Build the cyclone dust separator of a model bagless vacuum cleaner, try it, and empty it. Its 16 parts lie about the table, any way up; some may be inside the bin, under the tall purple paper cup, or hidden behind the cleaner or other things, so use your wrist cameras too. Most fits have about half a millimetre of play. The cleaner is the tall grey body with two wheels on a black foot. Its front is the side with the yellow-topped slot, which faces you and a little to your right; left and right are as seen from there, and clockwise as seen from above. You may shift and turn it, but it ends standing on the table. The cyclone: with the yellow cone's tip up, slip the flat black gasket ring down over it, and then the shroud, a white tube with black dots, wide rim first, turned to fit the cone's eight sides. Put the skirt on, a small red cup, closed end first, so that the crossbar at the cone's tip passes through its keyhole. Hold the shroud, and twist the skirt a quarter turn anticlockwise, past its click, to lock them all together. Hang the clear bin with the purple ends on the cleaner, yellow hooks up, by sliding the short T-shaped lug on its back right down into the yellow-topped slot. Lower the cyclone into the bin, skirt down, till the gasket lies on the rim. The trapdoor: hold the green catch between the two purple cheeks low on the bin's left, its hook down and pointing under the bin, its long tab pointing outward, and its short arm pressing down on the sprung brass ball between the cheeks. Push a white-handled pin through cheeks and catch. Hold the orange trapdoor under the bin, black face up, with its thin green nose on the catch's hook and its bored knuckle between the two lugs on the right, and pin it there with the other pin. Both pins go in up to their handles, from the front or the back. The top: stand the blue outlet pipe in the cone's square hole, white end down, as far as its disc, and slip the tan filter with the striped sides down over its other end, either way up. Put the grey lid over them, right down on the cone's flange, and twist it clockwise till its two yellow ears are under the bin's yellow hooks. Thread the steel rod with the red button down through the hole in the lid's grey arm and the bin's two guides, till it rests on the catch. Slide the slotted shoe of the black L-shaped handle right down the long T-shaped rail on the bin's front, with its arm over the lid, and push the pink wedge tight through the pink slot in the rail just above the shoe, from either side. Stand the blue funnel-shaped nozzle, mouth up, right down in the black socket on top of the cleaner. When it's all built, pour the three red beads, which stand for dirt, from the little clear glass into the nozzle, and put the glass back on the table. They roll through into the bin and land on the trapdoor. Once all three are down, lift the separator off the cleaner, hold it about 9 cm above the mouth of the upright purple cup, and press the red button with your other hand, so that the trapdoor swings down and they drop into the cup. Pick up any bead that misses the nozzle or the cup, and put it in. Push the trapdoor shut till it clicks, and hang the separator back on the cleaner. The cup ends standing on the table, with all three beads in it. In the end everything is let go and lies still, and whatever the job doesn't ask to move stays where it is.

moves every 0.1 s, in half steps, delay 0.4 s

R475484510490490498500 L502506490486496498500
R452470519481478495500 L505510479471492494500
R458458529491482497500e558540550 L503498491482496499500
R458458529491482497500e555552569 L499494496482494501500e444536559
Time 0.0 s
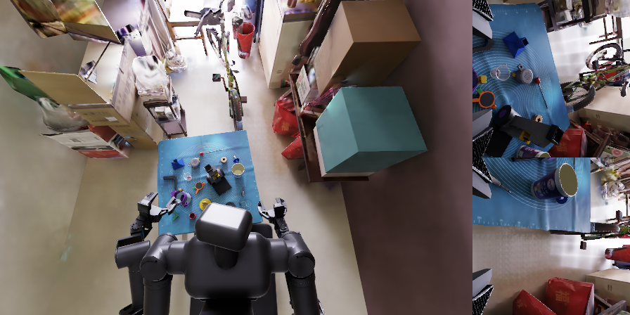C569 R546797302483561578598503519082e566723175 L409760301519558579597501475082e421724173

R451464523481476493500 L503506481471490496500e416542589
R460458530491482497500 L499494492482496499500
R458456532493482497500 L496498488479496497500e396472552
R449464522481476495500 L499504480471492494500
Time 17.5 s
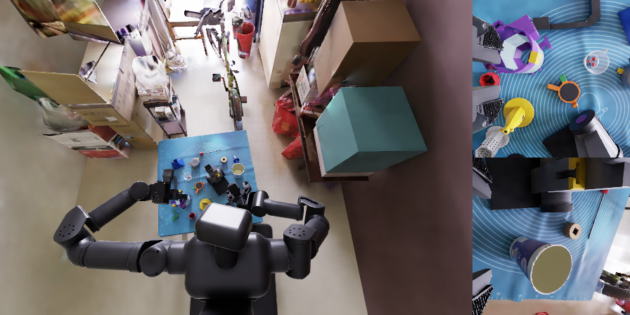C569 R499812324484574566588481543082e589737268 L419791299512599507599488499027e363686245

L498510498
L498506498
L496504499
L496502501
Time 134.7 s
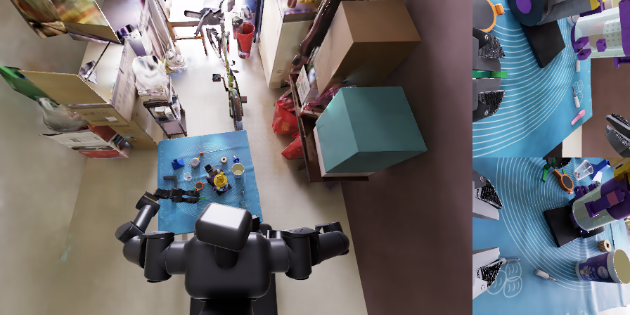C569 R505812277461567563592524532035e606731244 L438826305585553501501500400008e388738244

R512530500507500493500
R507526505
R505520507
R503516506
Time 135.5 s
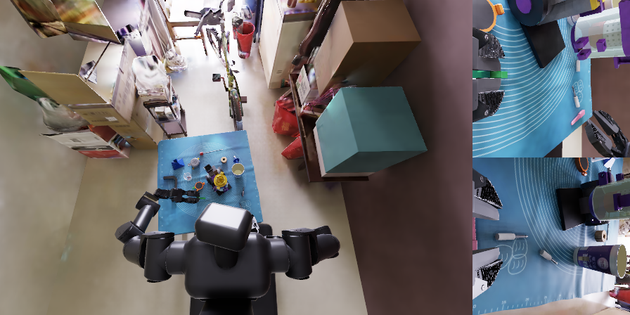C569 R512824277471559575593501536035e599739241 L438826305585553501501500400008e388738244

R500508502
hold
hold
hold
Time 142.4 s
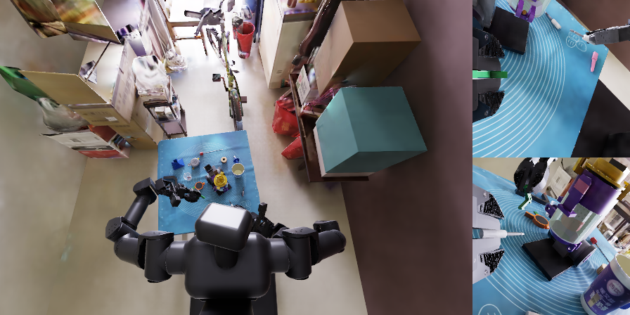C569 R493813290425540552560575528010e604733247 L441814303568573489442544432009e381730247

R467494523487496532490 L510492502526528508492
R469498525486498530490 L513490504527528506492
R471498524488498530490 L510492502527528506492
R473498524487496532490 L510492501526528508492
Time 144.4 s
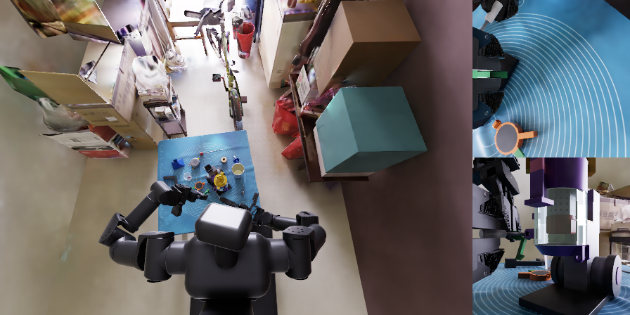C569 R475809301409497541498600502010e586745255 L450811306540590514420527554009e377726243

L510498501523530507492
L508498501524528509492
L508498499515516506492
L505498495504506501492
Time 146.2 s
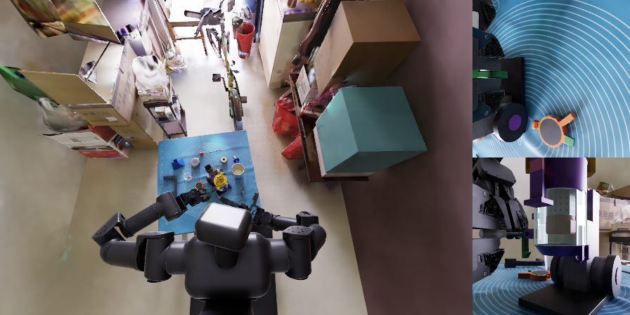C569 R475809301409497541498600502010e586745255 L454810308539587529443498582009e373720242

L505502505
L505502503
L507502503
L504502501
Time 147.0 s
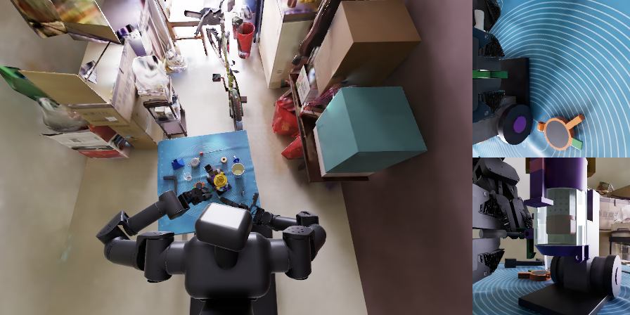C569 R475809301409497541498600502010e586745255 L457810310539587529443498582009e375723243

L507502505
L507500503
L505500503
L507502503
L507502505
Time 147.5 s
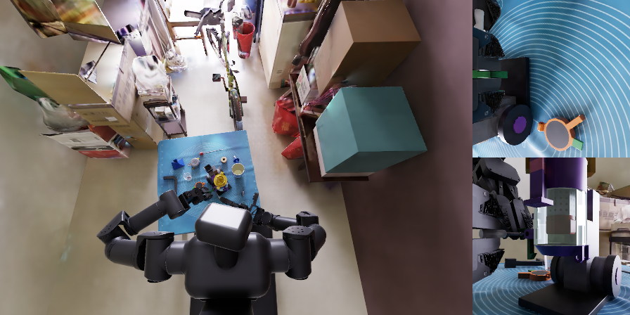C569 R475809301409497541498600502010e586745255 L457810310539588529443498582009e376724244

L505502503
hold
hold
hold
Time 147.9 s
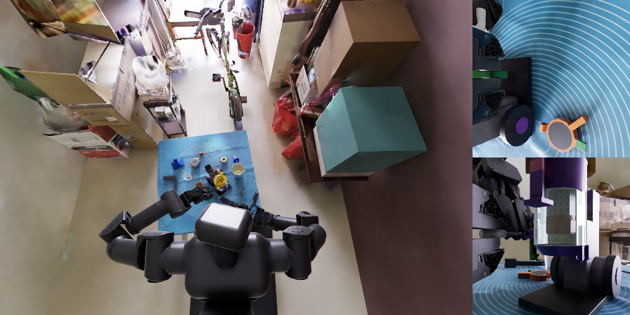C569 R475809301409497541498600502010e586745255 L459810311539587529443498582009e377725244

hold
R500500502502496498490
R500500502503494493490
R503500504505494491490
R502496500505492491490
R500498502501496496490
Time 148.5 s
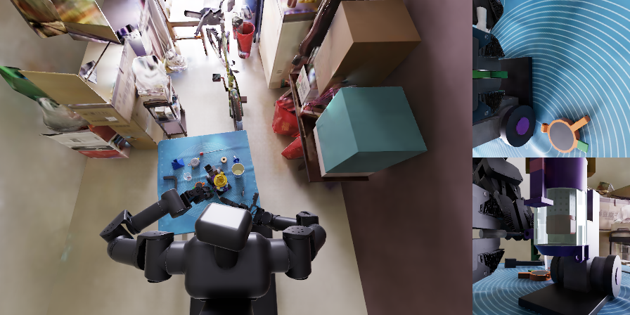C569 R475809301409497541498600503010e586745255 L459811311539587529443498582009e377725245

hold
R496498499
hold
hold
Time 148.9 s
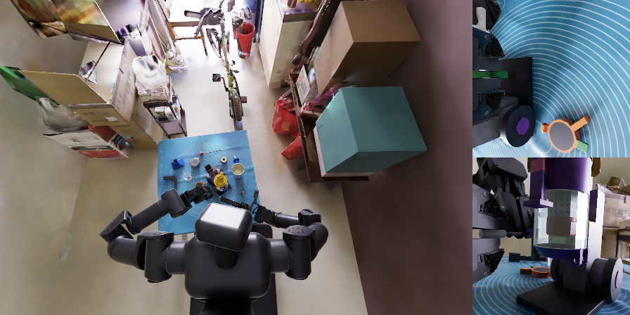C569 R475809301407502536504600506010e588743257 L459811311539587529443498582009e377725245

R496500503
R493500505
R489500510
R490500516
R494500513
R496500511
R495500509
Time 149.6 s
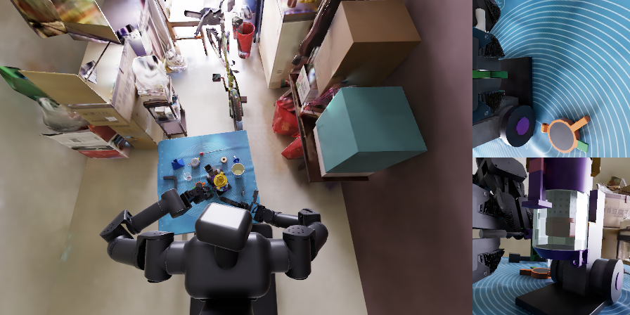C569 R474809302407501536504600505010e588743258 L459811311539587529443498582009e377725245

R495500509
R495500509
R495500509
R495500509
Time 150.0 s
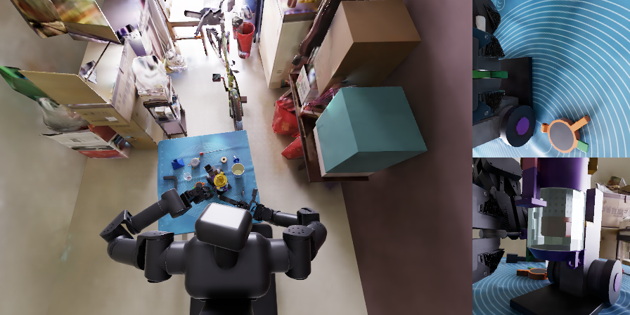C569 R473809304407501536504600505010e587743259 L459811311539587529443498582009e377725245

R497500507
hold
hold
hold
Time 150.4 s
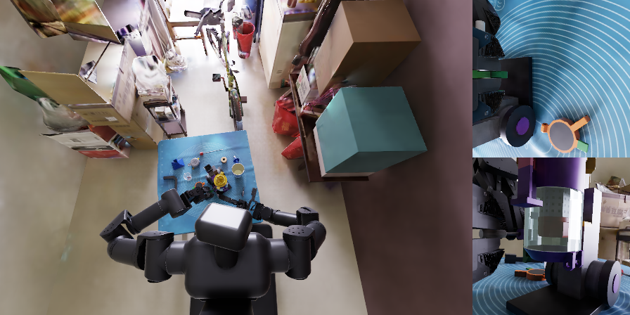C569 R472809305407501536504600505010e586744259 L459811311539587529443498582009e377725245

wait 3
R499500504
R497500507502498498490
R493500509
R494500511
R494500511
R492500511
R492500511
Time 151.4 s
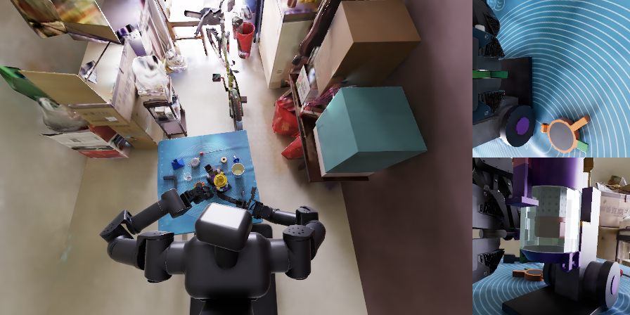C569 R472809306407502536504600506010e585744260 L459811311539587529443498582009e377725245

R494500511
R494500511
R494500511
R497500507
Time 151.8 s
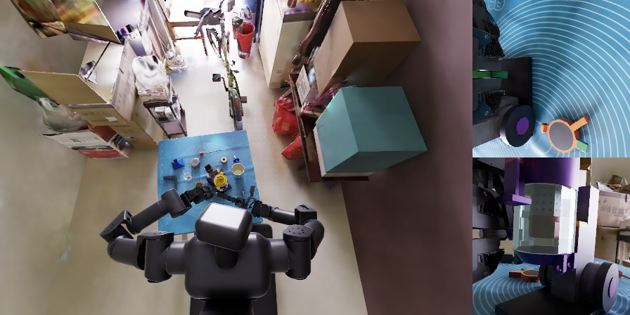C569 R470809308407502536505600506010e584744261 L459811311539587529443498582009e377725245

hold
hold
hold
hold
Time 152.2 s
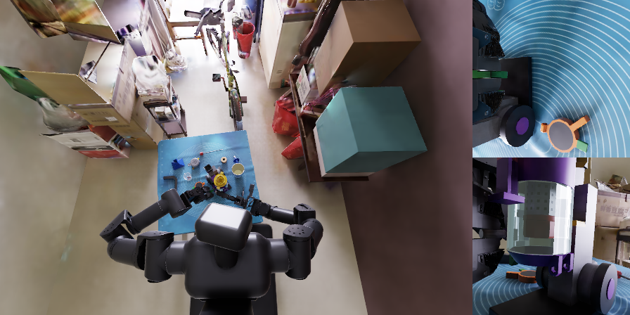C569 R469809310406502535504600506010e583744262 L459811311539588529443498582009e377726245

hold
R498500502500502500514 L502500500500498500514
R498500502500502500514 L502500500500498500514
R500500502500500500511 L502500500500500500512
R502500498500500500505 L498500502500500500506
R502500498
hold
R501500496
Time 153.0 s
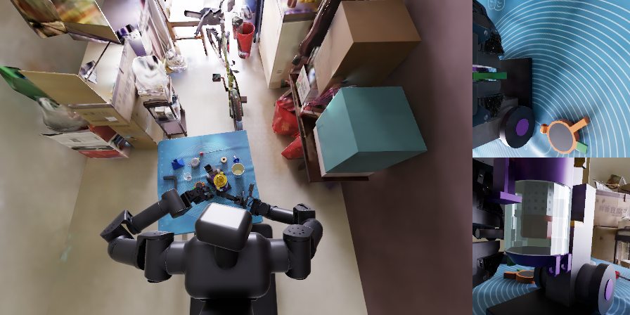C569 R468809311407502536505600506019e582744262 L459811311539588529443498582018e377726245

R501500496
hold
hold
hold
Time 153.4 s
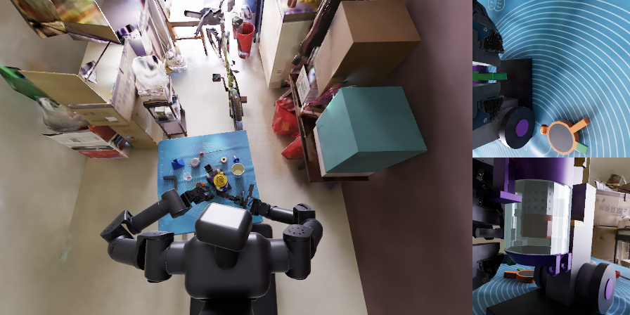C569 R469809311407502536505600506022e582744262 L459811311539588529443498582021e377726245

hold
R517500491 L493484497
R530498487 L487470492
R546502481 L480458485
R549498479 L475452479498498502500
R530500485 L465464483495482505500
R507500493 L460478488491468505500
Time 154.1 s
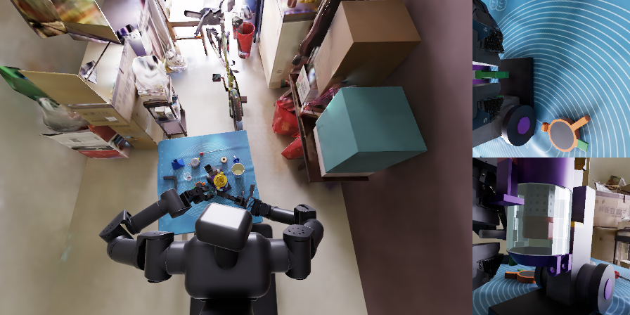C569 R471809310407502536505600506022e584744261 L458809311539587529443498582021e376724244

R495496497 L452502493487464506509
L447522500487464506509
L446540504489466506510
L448550504489468506506
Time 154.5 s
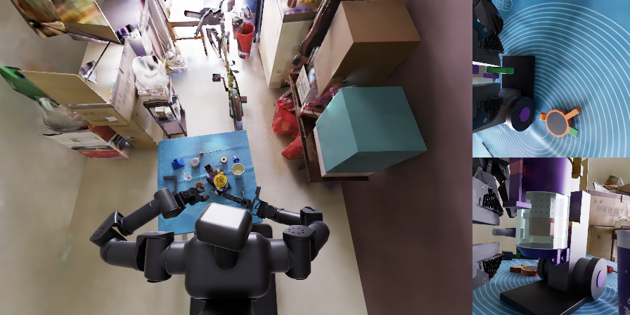C569 R479809307407503536505600506022e589741259 L452801308534589531436498576021e373720242

L464540501490476503500
L474538504492478503500
L477542507492478503500
L479540505492480503500
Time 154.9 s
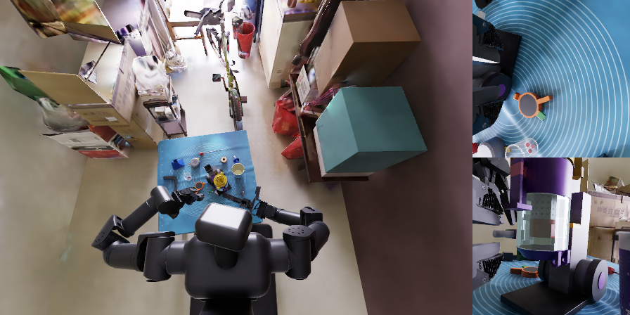C569 R478808307407502536505600506022e589742259 L441806309522593531418500558030e375723239

L484530504494486503500
L492524503496488501500
L496522503496488501500
L498520502496490501500
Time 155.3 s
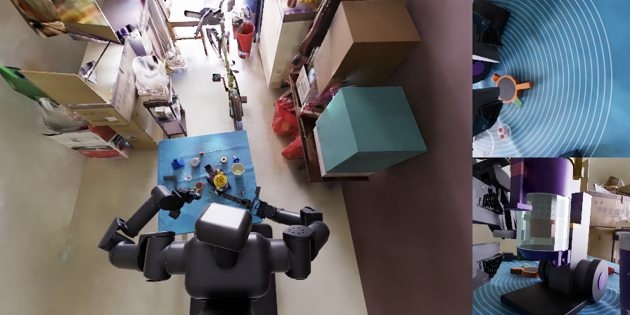C569 R478808307407502536505600506022e589742259 L434814311514595528410500544032e378728238

L500516502496492501500
L500512500496492503500
L502512498498494500500
L502512498498496500500
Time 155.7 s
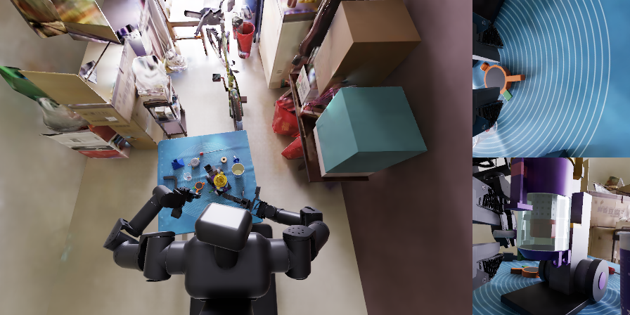C569 R478808307407502536505600506022e589742259 L432819312510596527406500535032e381731238

L498512498498496500500
L500510500496496501500
L502508500
L504504497
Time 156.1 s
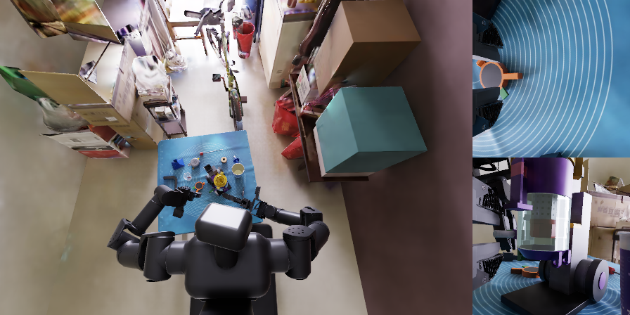C569 R478808307407502536505600506022e589742259 L432821313508596526405499530032e383734239

L503502495
L503502495
L501502496
L501502496
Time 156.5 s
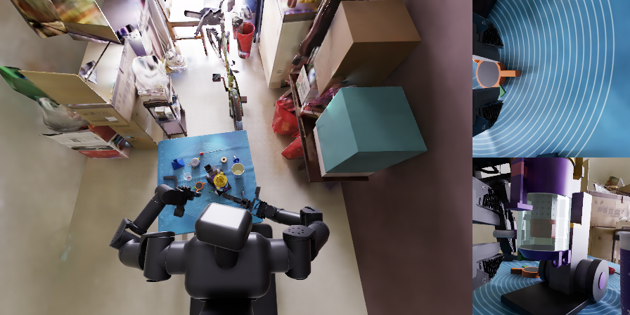C569 R478808307407502536505600506022e589742259 L431823313506597525404499528032e385735240

L503502495
L501502496
L501502496
L501502496
L501502496
L501502496
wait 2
L502516502
L503530506
L505520505
L503516508
L503520510
L503520508
L503512506
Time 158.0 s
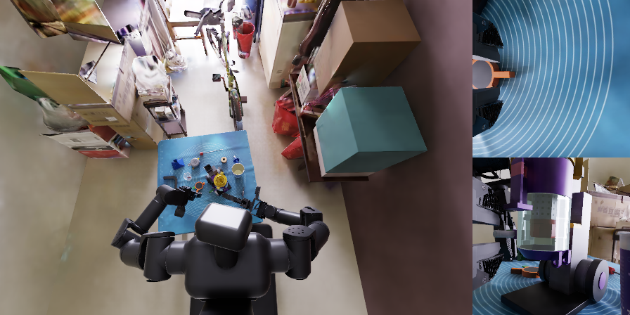C569 R478808307407502536505600506022e589742259 L431827313507597524404499529032e386736240

L501510508
L503510508
L503508506
L503504504
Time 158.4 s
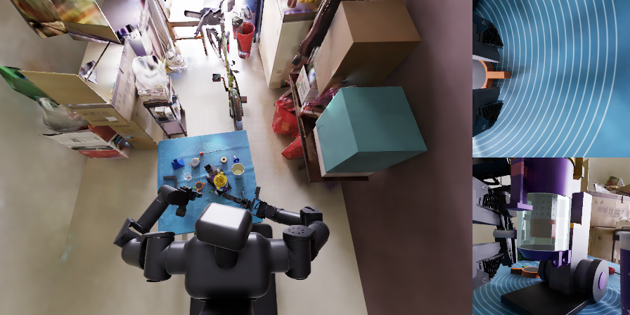C569 R478808307407502536505600506022e589742259 L432830314506597524404499529032e387737241

L501506506
L503508508
L503508506
L503504506
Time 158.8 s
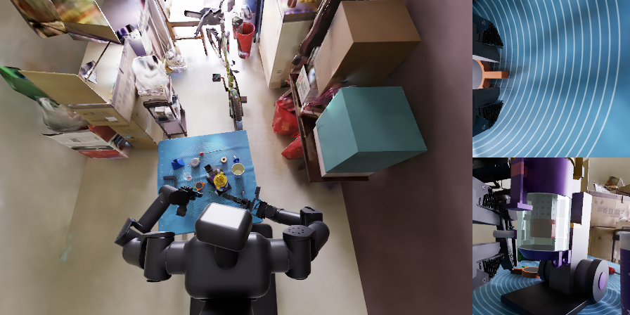C569 R478808307407502536505600506022e589742259 L432832314506597524404499529032e388737242

L503500504
L503498504500498498467
L501498504500498498467
L501498504502500500476
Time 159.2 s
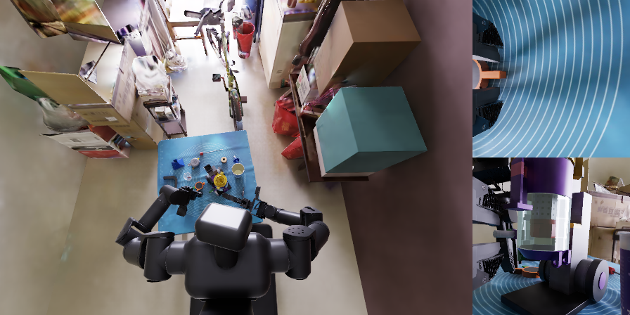C569 R478808307407502536505600506022e589742259 L432834315506597524404499529032e388738242

L501498504502500500491
L501498504500500500491
L500498502500500500491
hold
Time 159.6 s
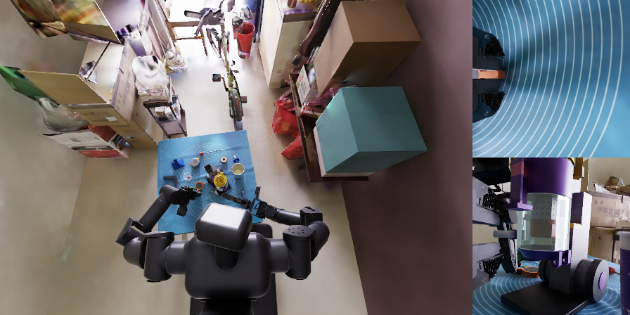C569 R478808307407502536505600506022e589742259 L432834315507597524404500528010e388738242

hold
hold
hold
hold
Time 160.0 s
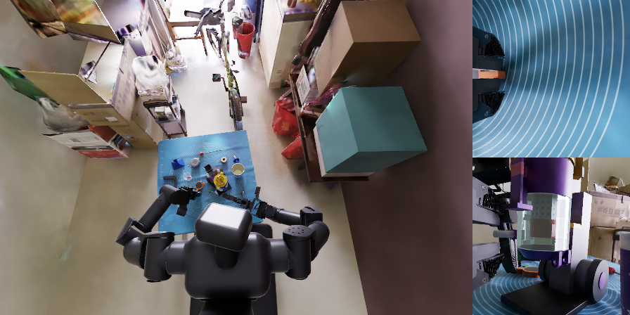C569 R478808307407502536505600506022e589742259 L432834315507597524404500528010e388738242

hold
L500486502
L500470502
L498462502
L496464503
L498470500495492493491
L498476500490486487491
L496482501485480484491
L500484500483476478491
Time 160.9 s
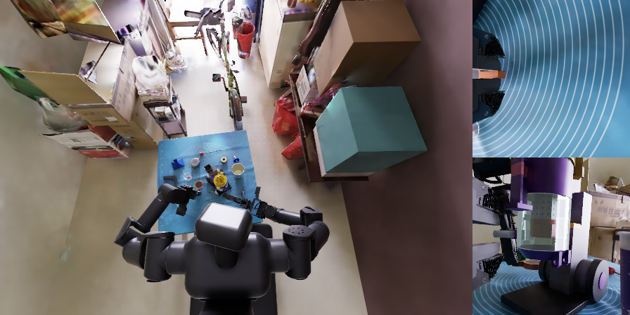C569 R478808307407502536505600506022e589742259 L433828315507597524404500528010e387737242

L500482500482474476491
L498484500481474479491
L502484498481474479491e492490513
L504482497482474476491e487486510
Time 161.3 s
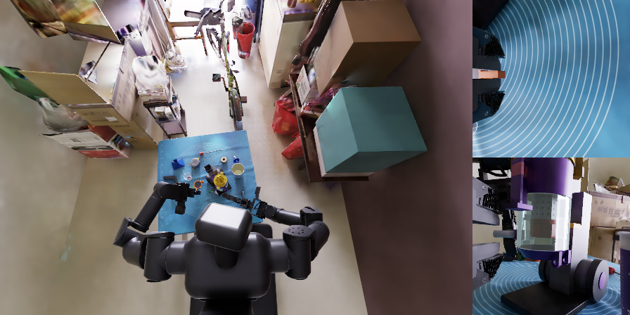C569 R478808307407502536505600506022e589742259 L433824314515597517402512517010e387737243

L499484494481476479491
L501486494481476479491
L503482495483474478491
L501484494481474479491
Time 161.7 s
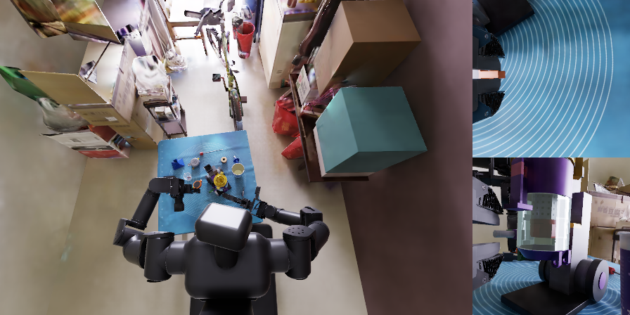C569 R478808307407502536505600506022e589742259 L434820313529595507405530496010e386736244

L502486490480474477491
L503486491480474477491
L502486490481474479491
L502488488481474479491
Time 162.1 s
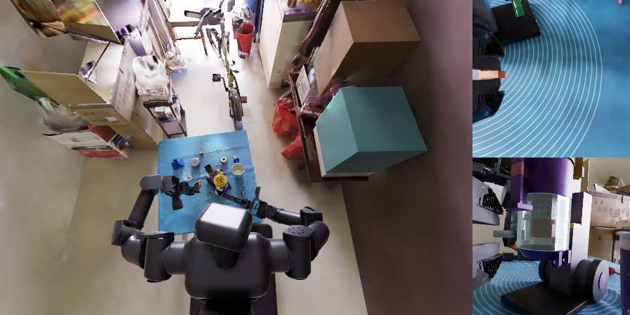C569 R478808307407502536505600506022e589742259 L436816311544590501413543474010e385734245

L506490485481476479491
L504490487479476479491
L506490487478476477491
L504492485480474477491
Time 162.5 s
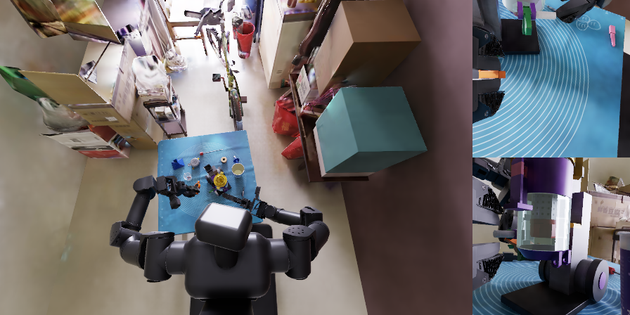C569 R478808307407502536505600506022e589742259 L437813310559581499429552453010e384734243

L504494485481474479491
L504494485481476479491
L504494487481478481491
L504498487483480482491
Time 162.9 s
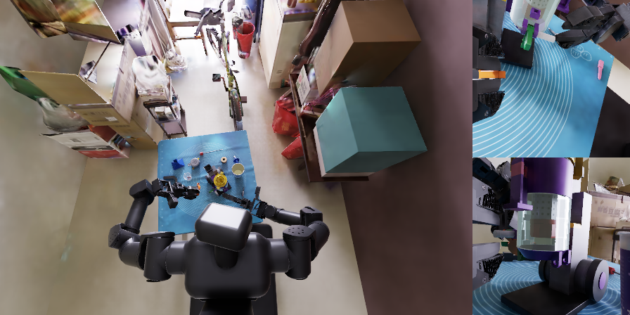C569 R478808307407502536505600506022e589742259 L439810308572569500448554434010e384734241

L504498489483480482491
L505500491483480482491
L505500491485482484491
L505502491487484484491
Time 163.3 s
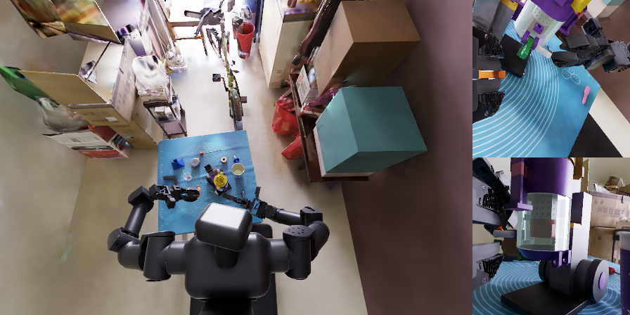C569 R478808307407502536505600506022e589742259 L440808305582558505469551420010e384734237

L505502491488484486491
L505502491488484486491
L503500493488486486491
L503502495488486486491
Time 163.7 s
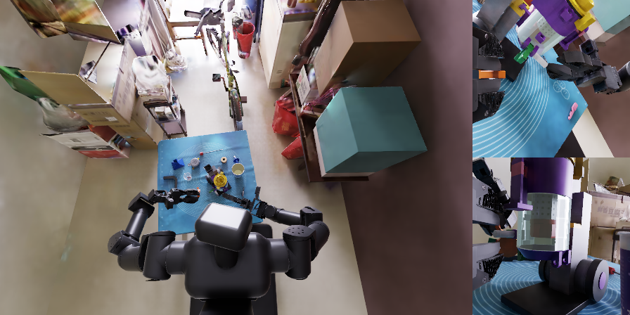C569 R478808307407502536505600506022e589742259 L441807304587548511486545412010e384735234

L503504495488486488491
L503506493488486488491
L501506496490488487491
L501506496490488489491
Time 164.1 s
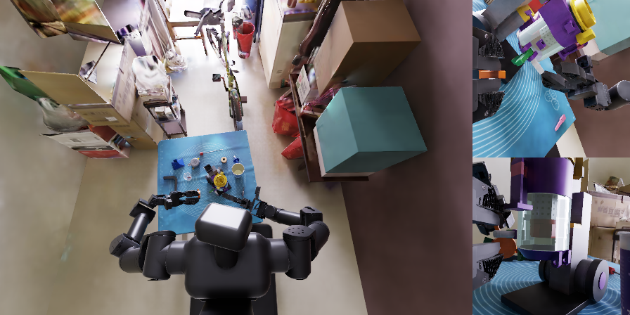C569 R478808307407502536505600506022e589742259 L442807303590539517501538407010e386737231

L504504497490488489491
L502504498490488489491
L502506498490488489491
L502506498493490491491
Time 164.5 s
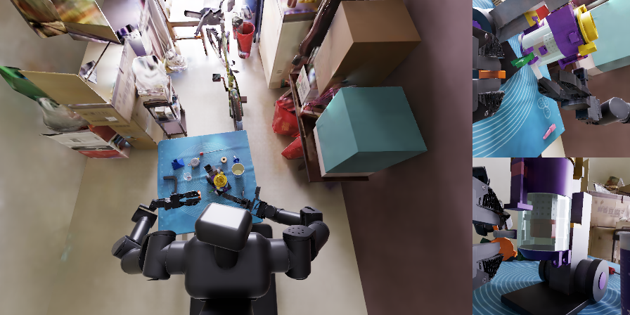C569 R478808307407502536505600506022e589742259 L442807303592533523513530405010e388738229

L502508498493492491491
L502510498493492491491
L502516500495494497491
L500516502
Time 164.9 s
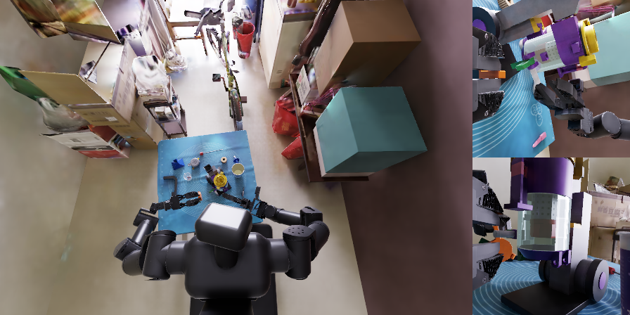C569 R478808307407502536505600506022e589742259 L442808303592528528523522405010e389739228

L500514502
L502512502
L502510502
L500510502
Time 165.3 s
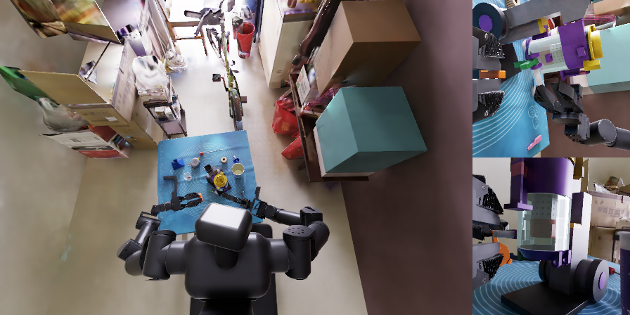C569 R478808307407502536505600506022e589742259 L442811302591525532528517406010e392741227

L500510502
L502508502
L502504502
hold
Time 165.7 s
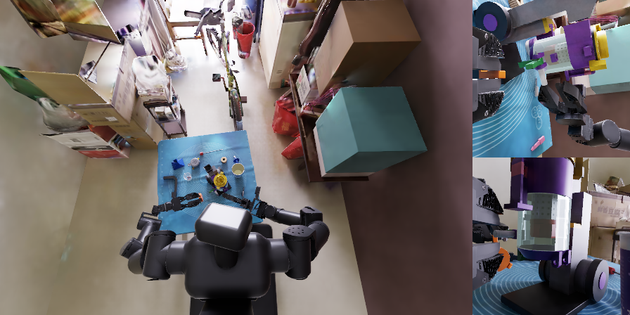C569 R478808307407502536505600506022e589742259 L442813302591525532528517406010e394743229

hold
hold
L502504500
L502508500
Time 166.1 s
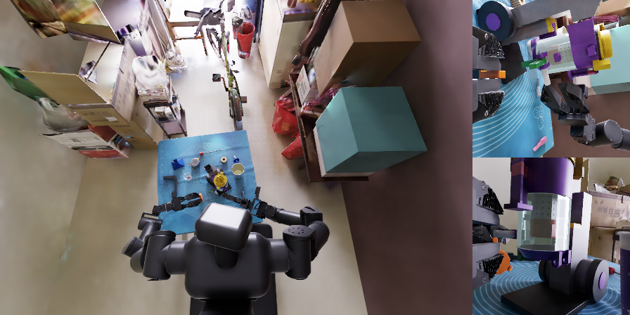C569 R478808307407502536505600506022e589742259 L442814303591525532528517406010e396744231

L500510500
L500510502
L500508502
L500508502
L500504502
